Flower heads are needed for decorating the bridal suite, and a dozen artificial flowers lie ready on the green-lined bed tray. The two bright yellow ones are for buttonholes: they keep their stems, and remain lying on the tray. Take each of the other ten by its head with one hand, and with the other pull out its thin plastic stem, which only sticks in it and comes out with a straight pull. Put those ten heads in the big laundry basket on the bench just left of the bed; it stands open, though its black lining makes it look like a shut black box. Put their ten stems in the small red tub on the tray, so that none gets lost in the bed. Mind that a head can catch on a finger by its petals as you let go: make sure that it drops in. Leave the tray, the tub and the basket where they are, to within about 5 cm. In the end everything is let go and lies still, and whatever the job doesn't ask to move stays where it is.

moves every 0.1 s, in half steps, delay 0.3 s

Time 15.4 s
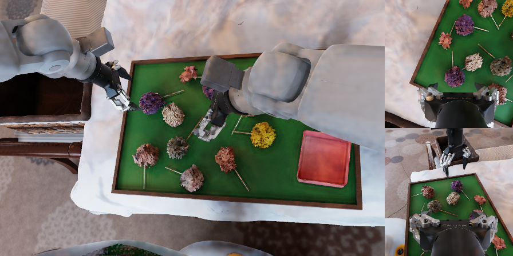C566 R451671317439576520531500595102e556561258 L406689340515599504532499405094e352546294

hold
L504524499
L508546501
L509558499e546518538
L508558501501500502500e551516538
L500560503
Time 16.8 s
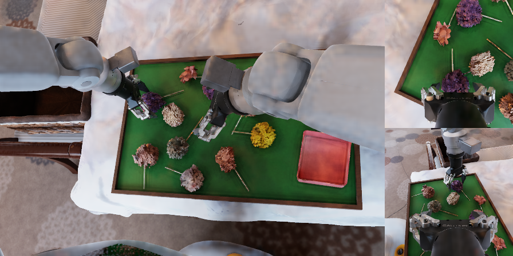C566 R451671317439576520531500595102e556561258 L409710341514599504532500405074e364557306

L498498501500500500460
L496478498500500500460
L493454497500500500460
L504426495502506499490
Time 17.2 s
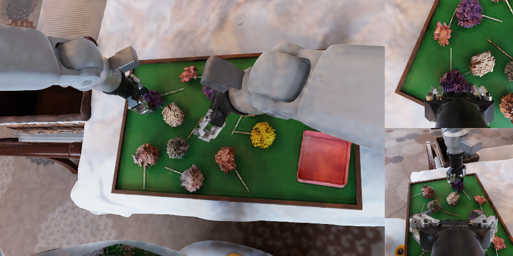C566 R451671317439576520531500595102e556561258 L409710341514599504532500405049e364556306

L511412492503512500490
L544414486506518501490e530430462
L569426480506522501490e552436473
L585436474506526501490
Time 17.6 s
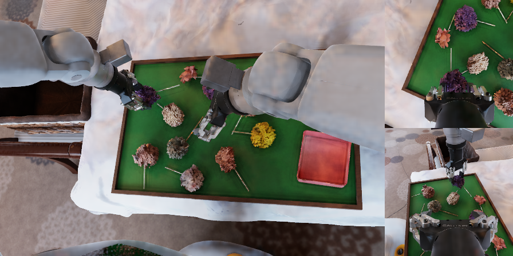C566 R451671317439576520531500595102e556561258 L408702341514599504530500405049e363551302

L589440477507526503490
L588444475507524503490
L586446476506524501490
L548468485508560504490e539474482
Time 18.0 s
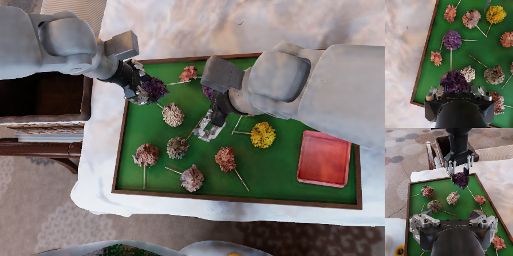C566 R451671317439576520531500595102e556561258 L422685338514599507514505401048e371538295

L517490496513598508490e526484489
L496502498507560507490
L496500498501512502490
hold
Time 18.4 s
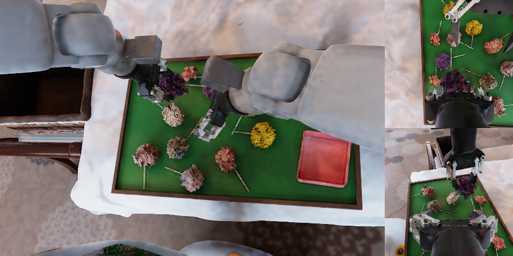C566 R451671317439576520531500595102e556561258 L436676334514599508487510401048e379532292

hold
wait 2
R507506517500502500460
R515512536500504500460
R517518545500504500460
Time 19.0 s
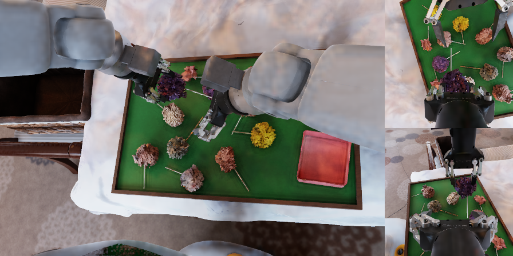C566 R451671317439576520531500595102e556561258 L435676334513599508462512408048e380531292

R514522544499504498461
R504528537499504498473
R494532529500504500485
R484532519500502500485
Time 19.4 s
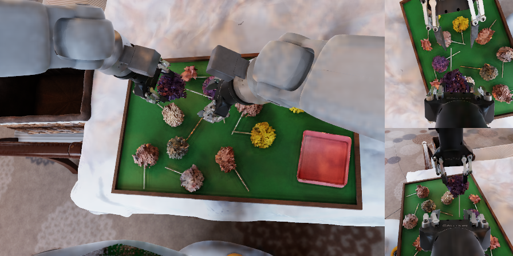C566 R453673324439576521533500595055e555563260 L435676334513599508462512408048e380531292

R479532512500500500488
R485518506500500500470
R494508502500500500475
R498502504500500500486
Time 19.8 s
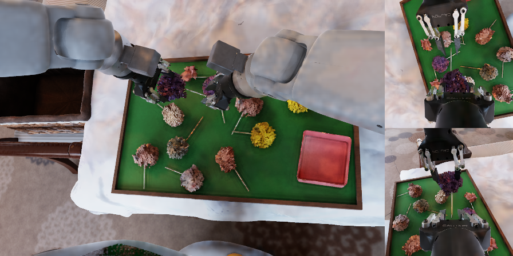C566 R452679329440577523534499594028e552566265 L435676334513599508462512408048e380531292

hold
R514506495
R526510489
R532512487
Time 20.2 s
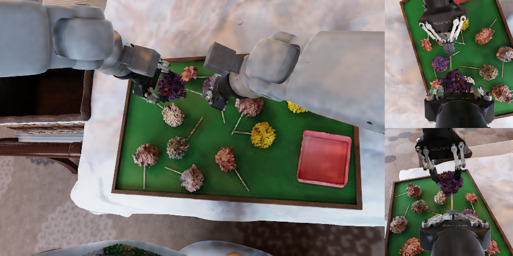C566 R450681330440577522534499594001e551568267 L435676334513599508462512408048e380531292

R529510489
R521504492
R518504495
R515504494
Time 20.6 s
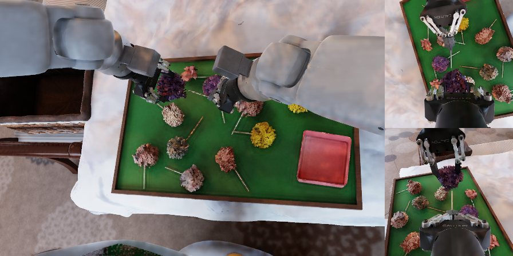C566 R454683328440577522534500594001e553568265 L435676334513599508462512408048e380531292

R515504494
R515502494
R514502495
R508502497
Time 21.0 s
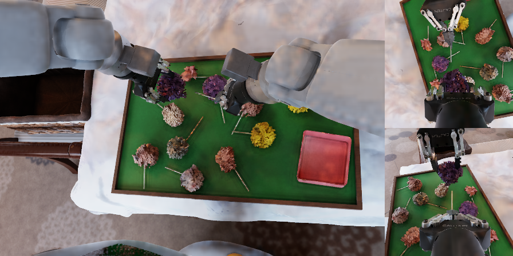C566 R458684327440577522534500594001e555568263 L435676334513599508462512408048e380531292

R503500498
hold
hold
hold
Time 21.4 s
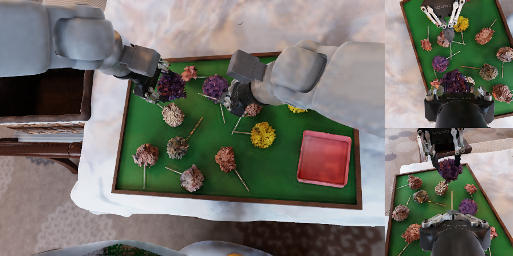C566 R459684327440577522534500594001e556568262 L435676334513599508462512408048e380531292

L487502516502494499490e496502501
L442508560504478499490e476510505
L371516613509458499490e451520507
L297526646512440499490e433528508
L230536644514432502490e421536506
L183540616516430508490e417542504
L295526556507458507490e450526501
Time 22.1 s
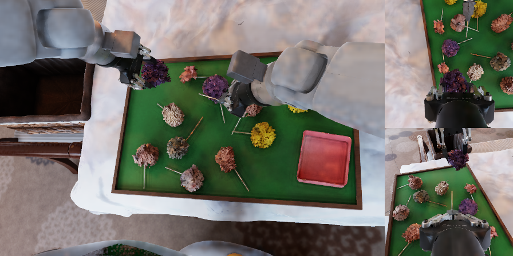C566 R460684326440577522534500594001e556568262 L419678349513598514481517403048e374534292

L295524529507462510490e454526501
L258524521508456511490e446532496
L230530495506454515490e443536496
L333516488505472511490e466522497
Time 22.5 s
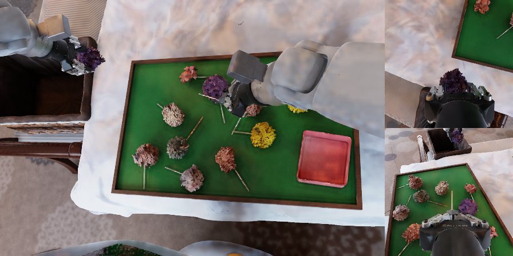C566 R460684326440577522534500594001e556568262 L373684367502597524517524404048e361539293

L431504495502490506490e487508499
L483500500
L496500501
hold
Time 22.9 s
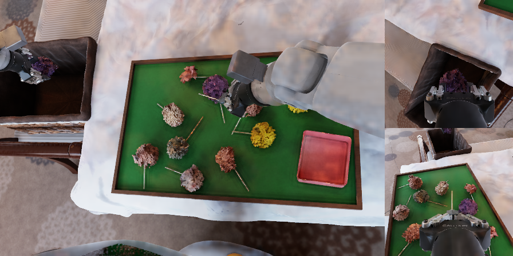C566 R460684326440577522534500594001e556568262 L331689368488595528539530413048e352545292

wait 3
R519504489499502498500 L497524502
R538508478497504495500 L496548505499500498490
R549510473495506493500 L501562502
R546508472497506495500 L498560504496498498490
R546508472497506495500 L501558504
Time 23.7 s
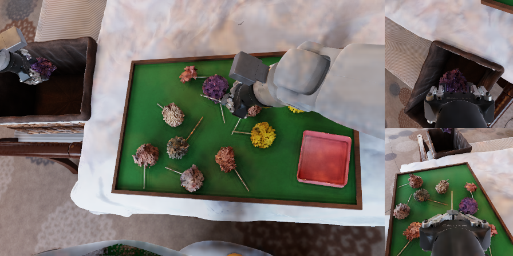C566 R462685325441577522535500594001e557568260 L329691369487595528539531413048e351547294

R548510471497506495500 L497558507
R546508472498506494500 L499560506497500500490
R546508472497508492500 L498560504
R545508471495506493500 L500558507498500497490
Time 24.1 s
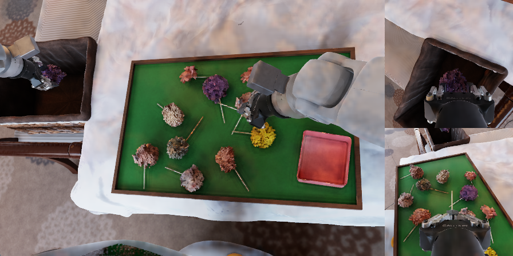C566 R471686319445580522539501592001e561566254 L328703369488596526540529413048e351557299

R546508472497506495500 L498560504
R548508471497506495500 L496560505496500498490
R546508472497506495500 L499560506
R546508472497508495500 L499558508
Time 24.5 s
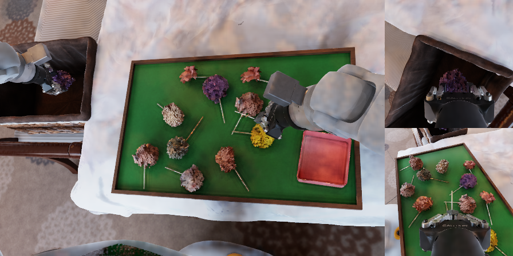C566 R480688314449583523542501591001e565565248 L328714370489596524539527412048e351565303

R546508472498508494500 L499558506497500500490
R546508472498506494500 L499558506
R546508472497506495500 L500558510499500498490
R546508472497506495500 L500560507
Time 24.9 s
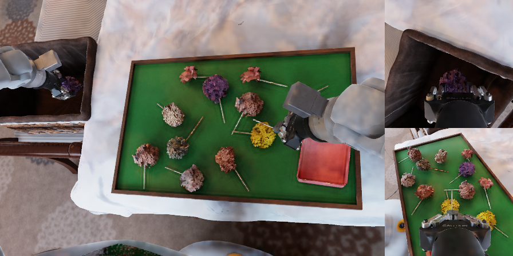C566 R489690309453585523546502589001e568564240 L327726371489597522540525412048e351576307

R546508472498506494500 L500558507497500500490
R546510472498508494500 L500558507
R545512471497508495500 L500558510498500497490
R543516474497506495500 L497560507
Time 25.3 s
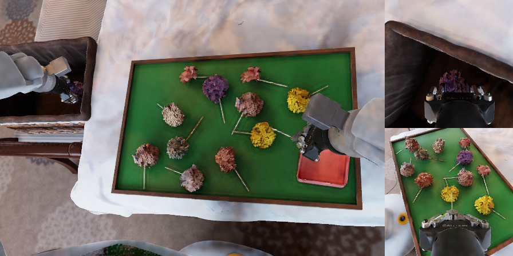C566 R500692302458588523550501587001e572564232 L326739372490597520540523411048e353590310

R542520476498506494500 L497558510497500500490
R540530477498506494500 L500554507
R535536477497506495500 L500548510
R531542481 L499526506500500500535
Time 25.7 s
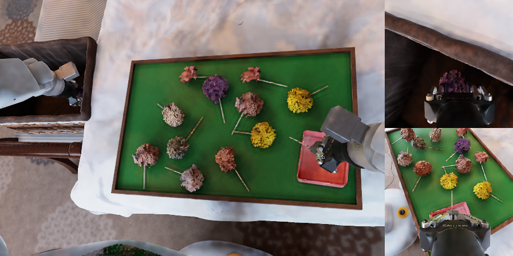C566 R509695297463590524554500584001e574565225 L326751372491598518541520411048e356603310

R526546482 L503506505500500500535
R520548486 L505494507502500499530
R515546490 L505496504500500497512
R508528494500500500520 L503496500
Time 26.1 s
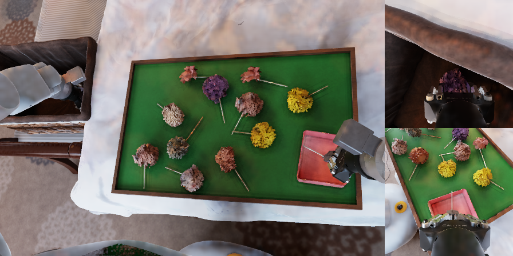C566 R515702293466591524556499583001e575567223 L325759373491598517540519411061e358614309

R503510498500500500520
R501486502501498502516 L500480500500506503500
R503470500501494504505 L501464502500512503500
R481454508503492508514 L503448500500516503500
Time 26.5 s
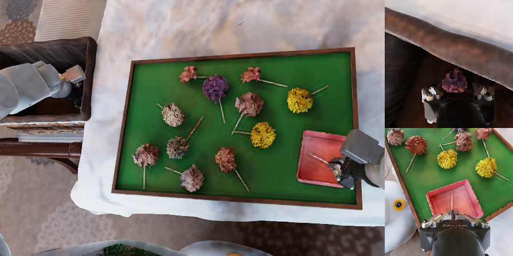C566 R517709291465591524556500583010e575570225 L326758374492598517540519410082e358612310

R462446515506492508514 L499440496500520503500
R431440520506490508510 L502436496500520503500
R412438525504490509500 L499436496498520504500
R404438524504488509500 L502436496498520504500
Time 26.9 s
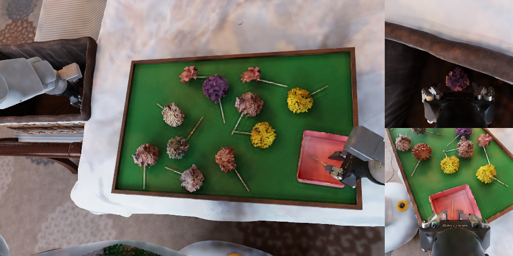C566 R515702291461589523553501585027e575568222 L326751374491598518530520407082e357604311

R406442522506488508500 L500436497500520503500
R405442521505488507500 L503436498500522503500
R403442519503488508500 L503436498498522504500e516438501
R405444521504488509500 L504436499498520504500e519440499
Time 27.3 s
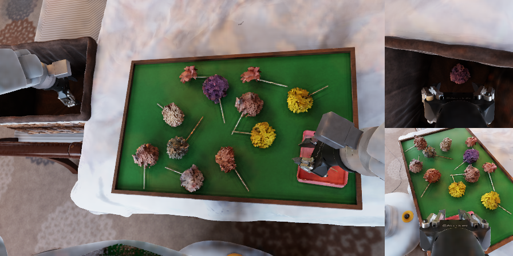C566 R498690296454586523547502588033e573564225 L325738374490598519515520403082e357591312

R406444520506490508500 L502434499499522506500
R406444520506490508500 L500436497499522506500
R405444518504488509500 L502436496500520503500
R405444521504488509500 L503436498500520503512
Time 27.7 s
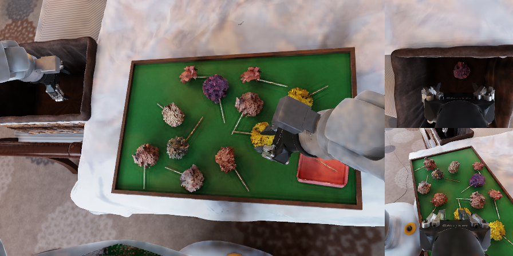C566 R479678300447582522540501592033e569560233 L326725374490598520499519402082e359578311

R406444522506490508500 L500436497499520506512
R443468513505494504500 L504460499500512503509
R481492504 L503486500
L501502494
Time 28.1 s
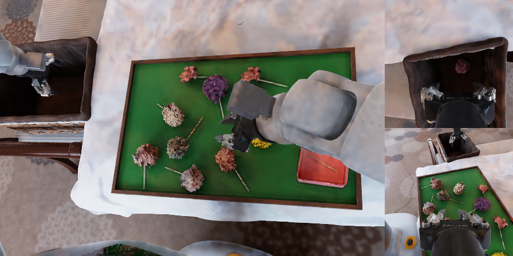C566 R460666304440577521533501594033e565557241 L325712373490597521483519403089e361568309

L499502496
L499502496
hold
hold
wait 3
